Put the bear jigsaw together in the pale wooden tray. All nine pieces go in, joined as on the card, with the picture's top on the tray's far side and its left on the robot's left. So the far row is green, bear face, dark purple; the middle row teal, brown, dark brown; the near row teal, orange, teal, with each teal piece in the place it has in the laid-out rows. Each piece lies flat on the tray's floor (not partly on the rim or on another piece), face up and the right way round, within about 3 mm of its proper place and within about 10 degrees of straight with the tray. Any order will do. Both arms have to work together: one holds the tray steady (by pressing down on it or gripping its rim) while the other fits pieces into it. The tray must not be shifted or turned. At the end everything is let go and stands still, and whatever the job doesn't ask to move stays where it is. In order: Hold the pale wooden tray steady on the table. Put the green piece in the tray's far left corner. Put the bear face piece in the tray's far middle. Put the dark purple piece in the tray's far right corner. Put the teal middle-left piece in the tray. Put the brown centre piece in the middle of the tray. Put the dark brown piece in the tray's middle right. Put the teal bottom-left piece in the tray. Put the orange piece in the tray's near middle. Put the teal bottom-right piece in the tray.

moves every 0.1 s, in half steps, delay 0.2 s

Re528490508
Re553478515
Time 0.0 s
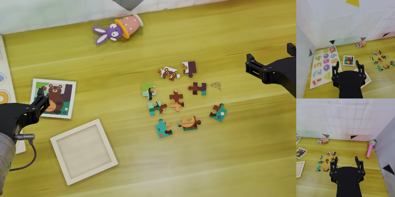C566 R552677352476556579596500529071e599670233 L443678333498556583600499504070e439671207

R504502500e565470520
R504502500e565466522
R504502502e563462524
R504502502e559460526
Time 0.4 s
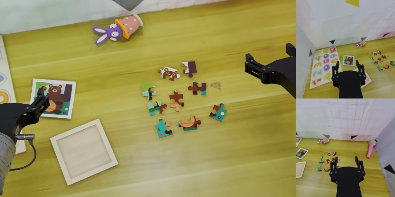C566 R552677352475556579596502529071e608665236 L443678333498556583600499504070e439671207

R506500502e556456528
R504500500e554454527
R506500502e550450529
R504502502e546448531
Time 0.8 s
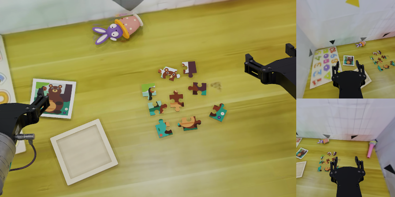C566 R552677352475556579596501529071e619657241 L443678333498556583600499504070e439671207

R506502502e544446533
R504500502e540444533
R506498502e536442534
R506498504e532440534
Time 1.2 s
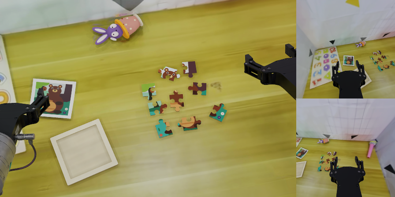C566 R551677352475556579596501529071e629645248 L443678333498556583600499504070e439671207

R506498504e528438536
R506498504e524438538
R506496504e520436537
R506494506e514446531
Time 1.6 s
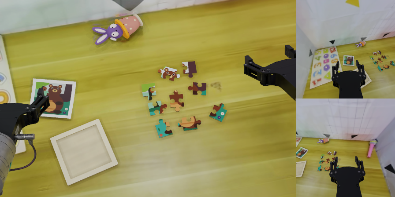C566 R551678352475556579596502530071e634635253 L443678333498556583600499504070e439671207

R505490508
R505492508
R504498502
hold
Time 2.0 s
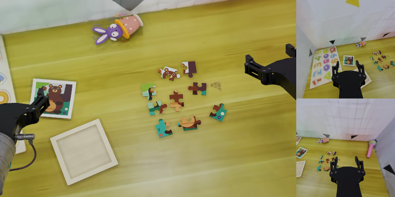C566 R552677352475556579595500530071e636628258 L443678333498556583600499504070e439671207

hold
hold
hold
R490508501494502500465 L502504500500512500492
R480516501490504497465 L502506500500524500492
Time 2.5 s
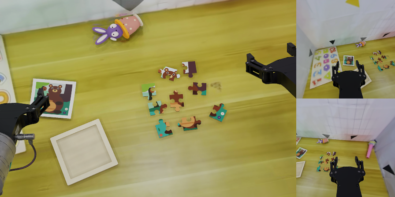C566 R552677352476557579596500529066e634630259 L444678333499556583600499502069e436669206

R452528503486504497475 L494522500500532504486
R434540504484506499493 L496536500500538504490
R407552506482506499500 L498554496498544504485
R395562506478506499500 L498564496496546504490
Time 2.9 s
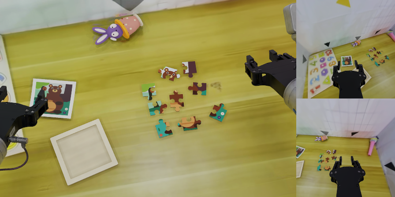C566 R544685353482566573597500524036e624640265 L445682334521555581597499476054e423662205

R383564505478506501500 L496568500498548504494e428442528
R385562505480506499500 L498566502500548502500e447454543
R386564503478506497500 L496570500498548504500
R388566503478506497500 L498568502498548504500
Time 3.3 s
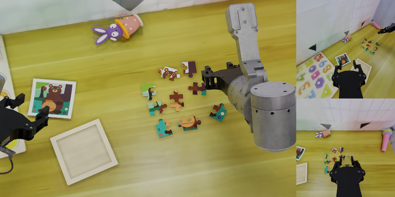C566 R526698353487575564598501519036e606652274 L447694333545556570585499447046e412653209

R388564503478506499500 L498566506500548502500
R390566501478506497500 L500568508500548502500
R410550502480506497500 L502556508500542500500
R428536502484504497500 L501542510500536500500
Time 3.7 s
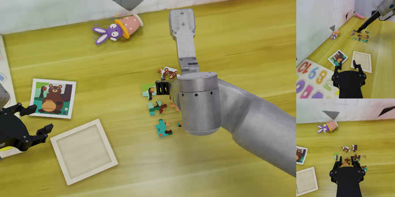C566 R506712354492585552599500514036e583658280 L447709332566557549560500420046e410651223

R460520504488504497500 L502528508500528500500
R474510500488502499500 L502516508500524500500
R490502503494502500500e485484517 L500506506502514500500
R496498504e497488514 L502498508
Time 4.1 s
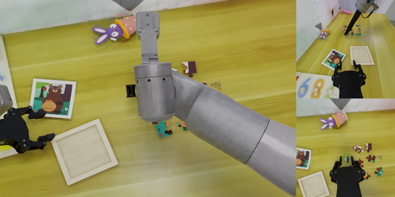C566 R496718354495591542599501511036e569656284 L448716332576557532539500408046e414651238

R502496506 Le494492504
Le494492502
L496502500
hold
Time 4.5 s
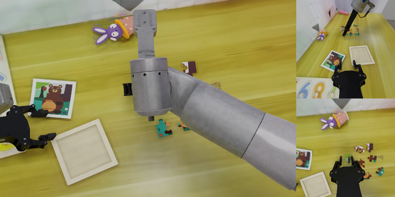C566 R496718354495590542599500510036e568655285 L448716333576557531538500408046e415651241

hold
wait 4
Re511480521
Re518458539
R507494510e519446547
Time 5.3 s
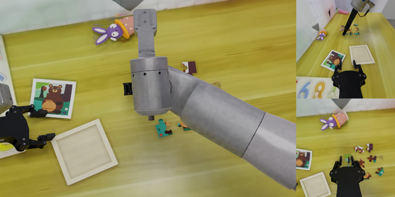C566 R495718353495591541599501510036e569652287 L448716333576557531538500408046e414650241

R507492512e515440547
R505492512e509438545
R503488514e501434542
R501488512e498432538
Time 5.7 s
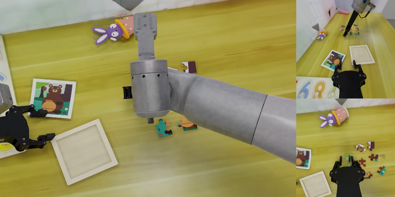C566 R496719353495591541600501510036e571642295 L448716333576557531538500408046e414650241

R501488512e492432534
R501490510e486432529
R499490510
R496488508
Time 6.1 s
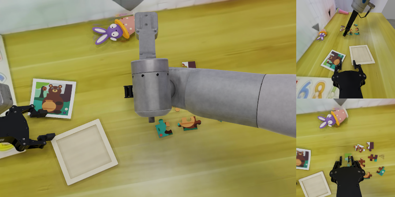C566 R496719353496591541600501509036e571631302 L448716333576557531538500408046e414650241

R494496500
R496500498
hold
hold
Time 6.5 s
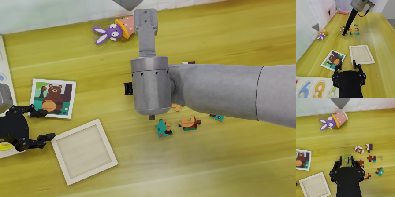C566 R496718354496590542599500510036e570627303 L448716333576557531538500408046e414650241

hold
R504502494 L500502500
R510504493 L500506502
R512504495 L500506502
R508506497e510520493 L502508500
R506508496e509524491 L502512500e495490510
R506514492 L504512500e495488510
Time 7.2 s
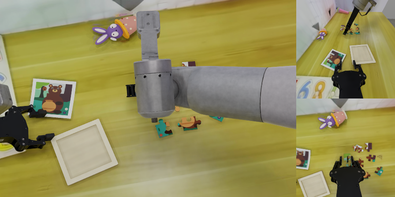C566 R497718354495590543599500511036e572628303 L447717333576557532538500408046e415650242

R504514496 L498510498
R502510500 L498506500
R500510500 L500506500
R500506500 L502504500
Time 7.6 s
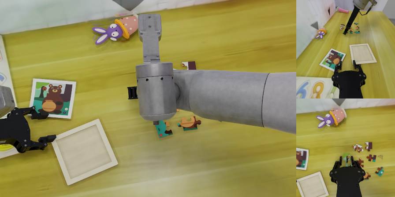C566 R498720353495590542599500510036e572631302 L447719333576557532538500408046e414649243

R502504498 L504506498
R502504498e500514494 L502504498
R502504498e500514494 L502504498e494492504
R504506496 L502504496e494492504
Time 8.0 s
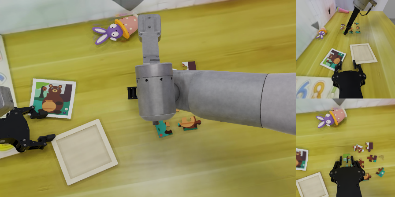C566 R498720353495590543599500511036e572631302 L447719334576557532538501408046e414649243

R504504498 L498506496
R504504498 L498504496
R504504498 L498504496
R504504498 L498504496
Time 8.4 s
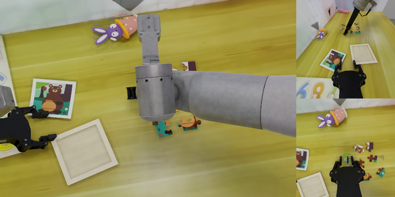C566 R497720353495590543599501511036e572632301 L448719334576557532538501408046e414648244

R504504498 L498504496
R504504498 L500504496
R502504498 L500504496
R502504498 L500504496
R504504498 L500504496
R504504498 L500504498
R502504498 L500504498
R502504498498502498486 L500504498
R504504498498502498486 L500504498
R500502498500500500491 L500504498
R496502496500500502495
R496502496500500502495
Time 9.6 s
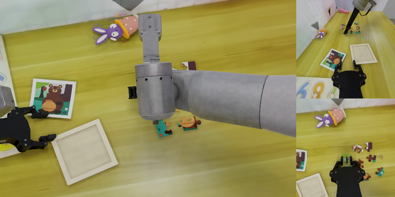C566 R498720354496590543600499510027e572633301 L448719334576557532538501408046e414648244

R498502496500500500495
R498498496498500500505
R496492498
R496482498
R496472500
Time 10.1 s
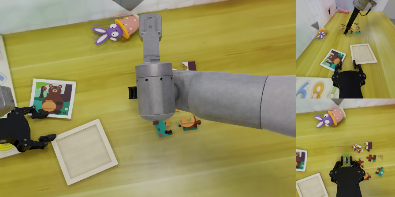C566 R499720353497591542600500509027e572632301 L448719334576557532538501408046e414648244

R496476504
R496488506
R496494504
R496494502
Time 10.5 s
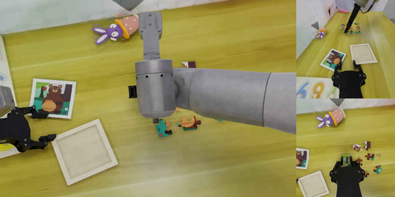C566 R499718353497591541600499509027e573631302 L448719334576557532538501408046e414648244

R496494504
R496494504
R496494504
R496494504
R496494504
R496494502
R496496502
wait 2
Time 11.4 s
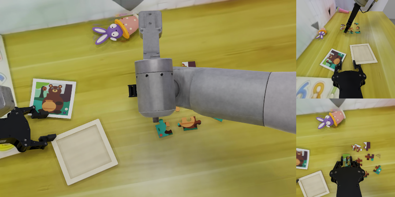C566 R498717353496591542600500509027e573631302 L448719334576557532538501408046e414648244

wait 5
R493494492500496500500
R483488483500492500500
R464490464500488500500
R451492451500486500500
R432496436500484500500
R420500429500482500500
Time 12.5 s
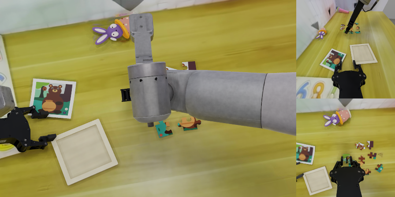C566 R492715347493591541599500516027e570631302 L448719334576557532538501408046e414648244

R410504424500480500500
R410504426500482500500
R408506432500484500500
R406508436500482500500
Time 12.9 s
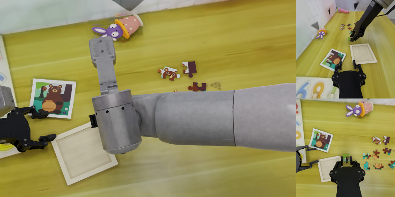C566 R475715334488591540596501528027e560632300 L448719334576557532538501408046e414648244

R421512449500484498500
R438512462500486498500
R465516478500490500500
R481520487500492500500
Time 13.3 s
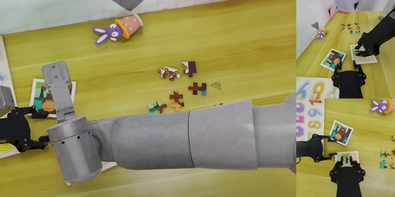C566 R459716324484591539592500538027e548634296 L448719334576557532538501408046e414648244

R496516496
R500508496
hold
hold
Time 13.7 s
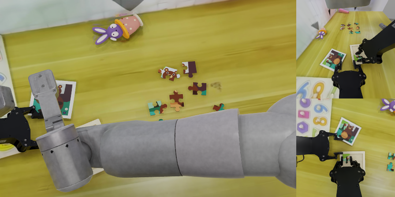C566 R456719323482591538591500541027e545636294 L448719334576557532538501408046e414648244

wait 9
R496500498
R492500498500504500500
R494504494e504542474
R499510486496504500500
R500504494
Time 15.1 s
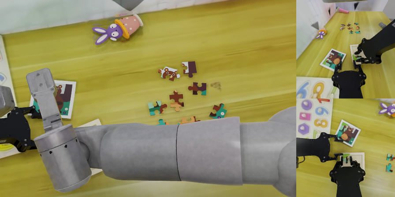C566 R456719323482590539591500541027e545640292 L448719334576557532538501408046e414648244

Re498494504
Re498492506
Re498492506
Re498492506
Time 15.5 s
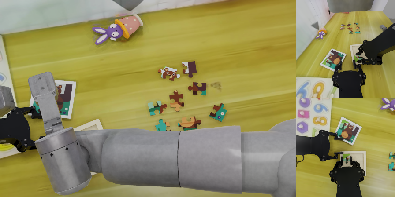C566 R456719322483590539592500540027e546642290 L448719334576557532538501408046e414648244

Re498492506
Re498492506
Re500492506
Re500492506
Re500492506
Re500492506
R500500500500500500514
R500500500500500500509
R500500500500500500505
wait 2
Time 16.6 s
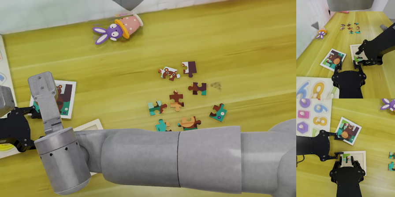C566 R456719322483590539592500540036e546642290 L448719334576557532538501408046e414648244

hold
R500496500
R500492500
R512488505500508500500
R523486511500514500500
R547488525500520500500e529486522
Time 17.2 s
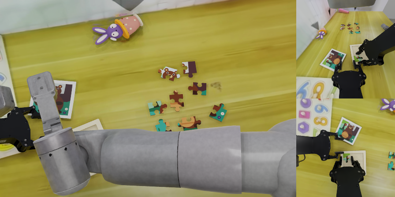C566 R457718322484590540592500538036e547642291 L448719334576557532538501408046e414648244

R566490534500524500500e544482529
R590490560502528500500
R600494566502532500500
R606498573500534500500
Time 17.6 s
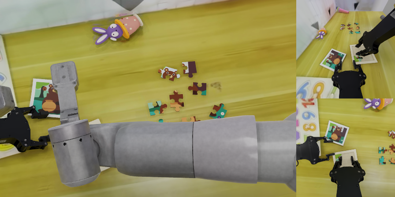C566 R468716328490591541597501523036e554640294 L448719334576557532538501408046e414648244

R600498572500532500500e556472528
R597500580500532500500e548466527
R595496590504532498500
R593502590502534500500
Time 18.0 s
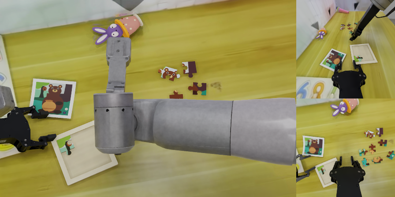C566 R488716342499591542600501500036e564638298 L448719334576557532538501408046e414648244

R589506588500532500500
R572506575500530500500
R555506557500526500500
R530512534500520500500
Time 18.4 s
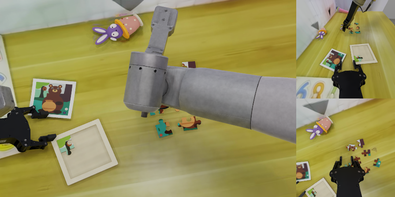C566 R505717358509591541598500478036e569636300 L448719334576557532538501408046e414648244

R515514519502516500500
R502510506500508502500
R500506502
hold
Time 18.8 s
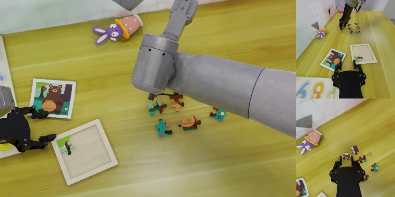C566 R509719363514591540595500468036e568636300 L448719334576557532538501408046e414648244

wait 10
R498500498
R498502496
R498506496
R500510498
R500508500
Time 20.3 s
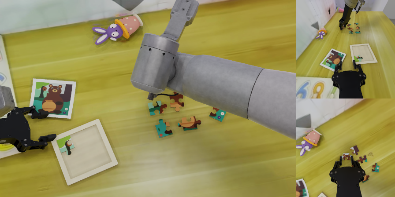C566 R509719363513591540595501467036e567636299 L448719334576557532538501408046e414648244

R502508500
R502506500
R502504500
R502504500500500500486
